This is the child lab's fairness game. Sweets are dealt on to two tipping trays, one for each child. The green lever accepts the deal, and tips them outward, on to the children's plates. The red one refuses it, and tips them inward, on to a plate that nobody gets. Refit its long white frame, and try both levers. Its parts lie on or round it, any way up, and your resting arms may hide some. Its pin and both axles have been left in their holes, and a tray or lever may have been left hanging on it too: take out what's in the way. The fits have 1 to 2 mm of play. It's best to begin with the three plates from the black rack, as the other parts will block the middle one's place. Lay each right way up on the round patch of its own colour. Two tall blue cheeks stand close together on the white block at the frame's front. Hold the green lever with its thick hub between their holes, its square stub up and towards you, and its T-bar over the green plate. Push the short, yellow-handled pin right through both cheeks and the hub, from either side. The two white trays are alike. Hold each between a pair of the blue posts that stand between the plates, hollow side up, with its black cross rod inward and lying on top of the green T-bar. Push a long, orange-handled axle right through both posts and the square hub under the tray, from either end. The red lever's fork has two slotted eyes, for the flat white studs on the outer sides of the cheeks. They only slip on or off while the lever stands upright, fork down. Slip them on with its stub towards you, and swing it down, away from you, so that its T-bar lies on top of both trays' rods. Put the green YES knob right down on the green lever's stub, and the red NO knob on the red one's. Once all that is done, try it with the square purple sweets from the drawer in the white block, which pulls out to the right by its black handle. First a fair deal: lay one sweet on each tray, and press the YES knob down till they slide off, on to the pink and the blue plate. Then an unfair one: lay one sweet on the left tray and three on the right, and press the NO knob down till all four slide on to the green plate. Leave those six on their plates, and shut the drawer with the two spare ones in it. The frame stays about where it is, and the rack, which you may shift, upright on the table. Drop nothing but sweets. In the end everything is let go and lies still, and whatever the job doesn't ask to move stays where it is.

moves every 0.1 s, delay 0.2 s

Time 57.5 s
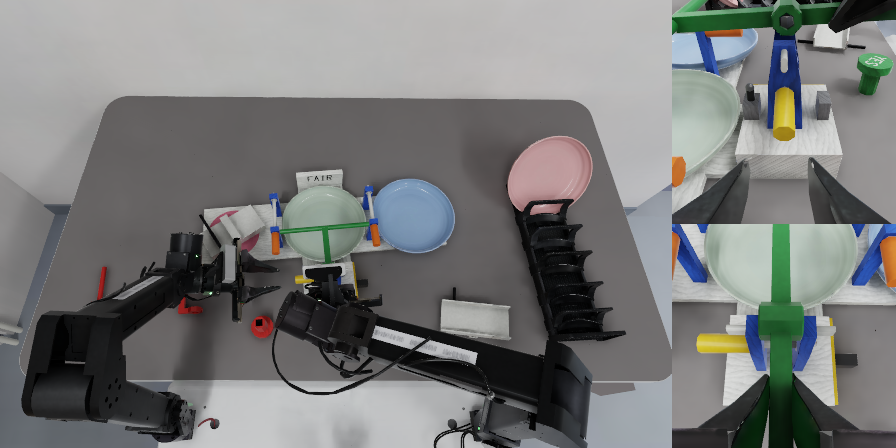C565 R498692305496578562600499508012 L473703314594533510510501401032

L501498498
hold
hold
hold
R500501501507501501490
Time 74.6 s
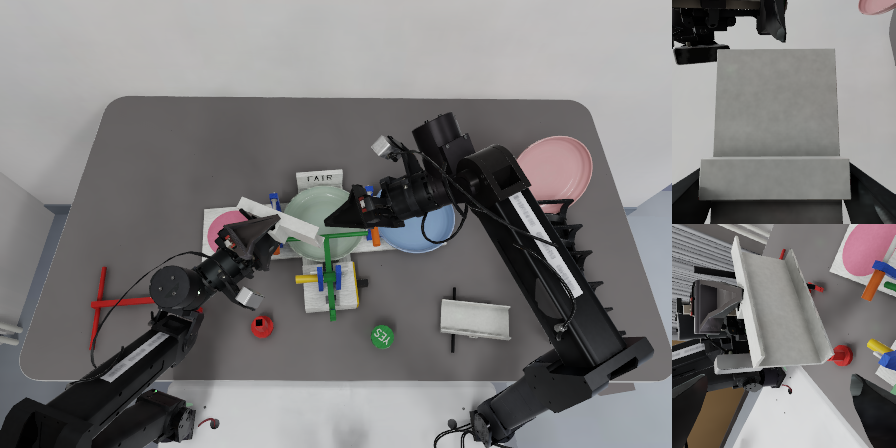C565 R501643318413546483538585537085 L480650322580473554515596525068

R499502499498494514500 L497495502503497498490
R499499500499497508500 L497498503501497499490
R499497500499499505500 L496497503501497499490
R499497500499499504500 L496498503500497499490
R499497501499500504500 L496498503500497499490
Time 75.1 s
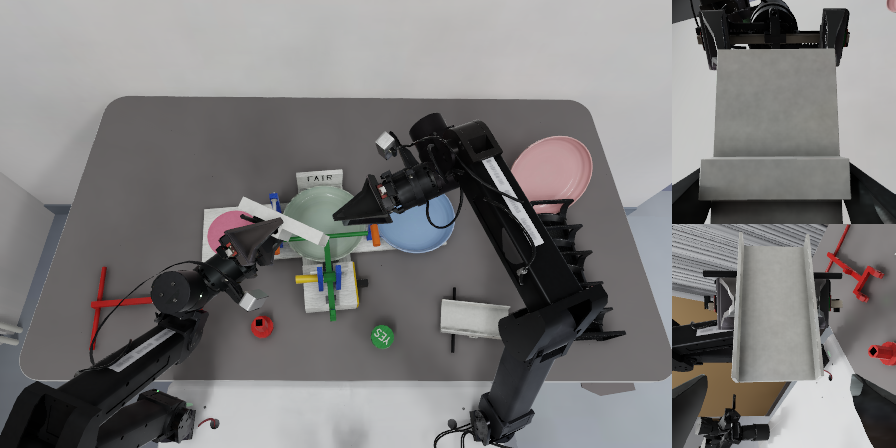C565 R502645318409530471520592534085 L481648321580469551515593533068

R499498501499500503500 L497499503
R499498501 L499500502
hold
hold
hold
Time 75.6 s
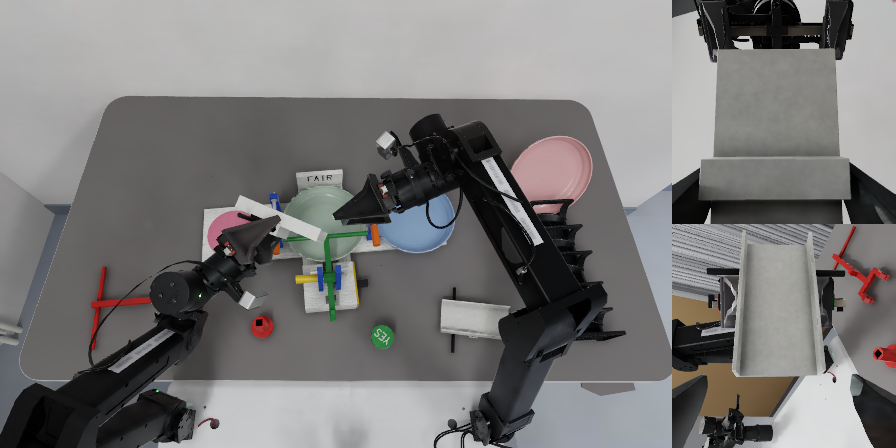C565 R501645319409528470517593534085 L480647322579468553515593533068

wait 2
R490504496499500502500
R480507491499501503500
R474506490
R476502493502501503500
R480503496
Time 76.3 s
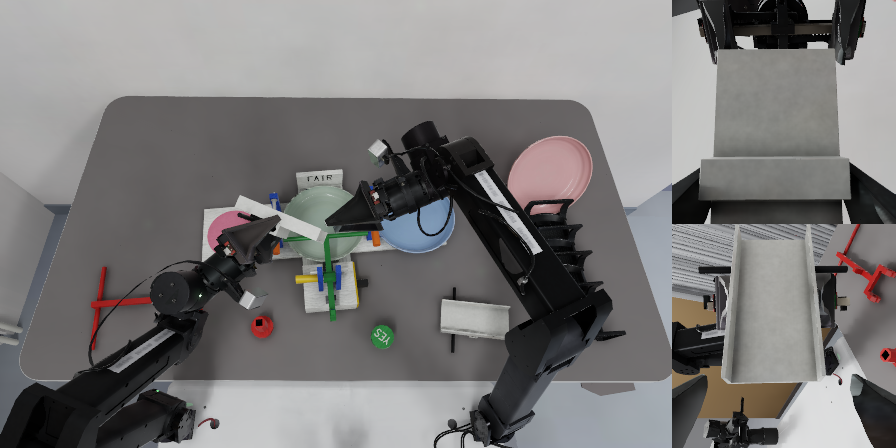C565 R496647316408525470515594532085 L480647322579468553515593533068

R481503497
R488501499501501499460
R495501500501501499460
R500501501501501499460
R500500501501501500460
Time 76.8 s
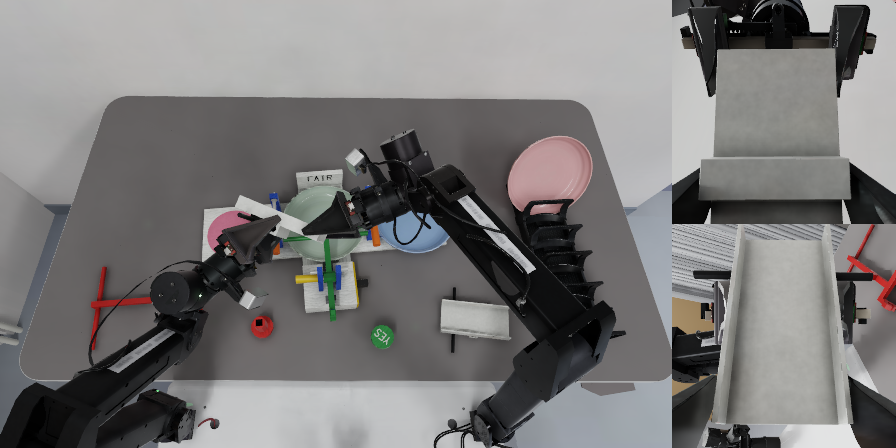C565 R489648314408524470514594532068 L480647322579468553515593533068

R500500501501501500460
R500500501501501500460
hold
hold
hold
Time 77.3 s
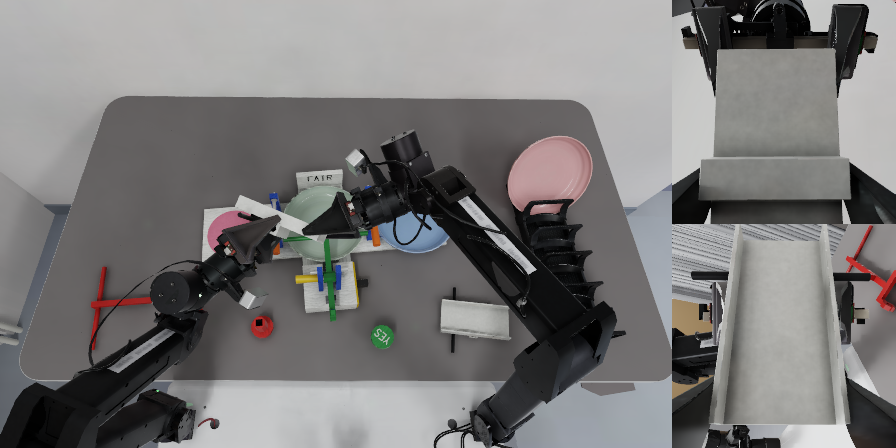C565 R489648314407524471514594532068 L480647322579468553515593533068

hold
L500500500500500500519
L500501500500500500519
L489505492500500500517
R500498498 L478509485
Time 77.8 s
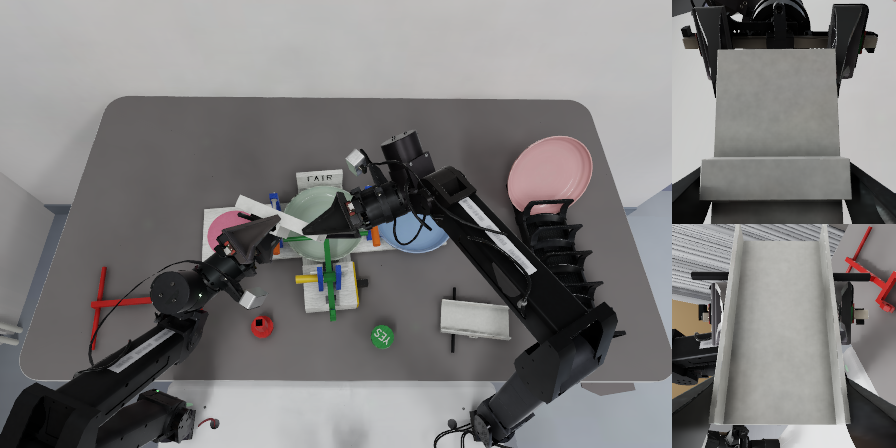C565 R489649315407525472515593533068 L480647322579468553515593533083

R500498498 L475509481
R500498498 L478508481
R500498498 L488504487
R500498498 L497501493
L501500498
